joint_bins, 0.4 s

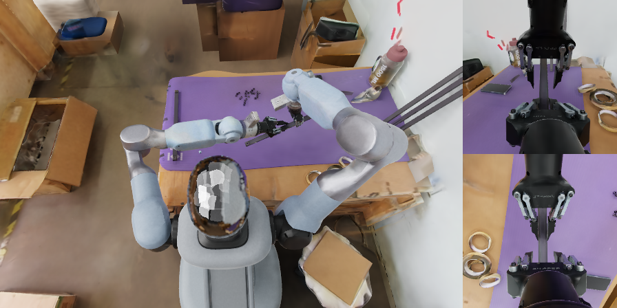R joints -80 -65 43 100 48 -9 -60, 477 -324 204, 16 -22 -96, 96 26 10, 46. L joints -28 -71 63 -100 -84 20 -8, 470 -292 187, 28 -88 -38, -96 -27 -10, 21. Camera -147 -27 1111, 46 -1 -89, -4 -100 -1

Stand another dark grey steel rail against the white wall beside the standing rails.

125 129 127 128 127 128 130 7 128 128 128 128 128 128 128 0
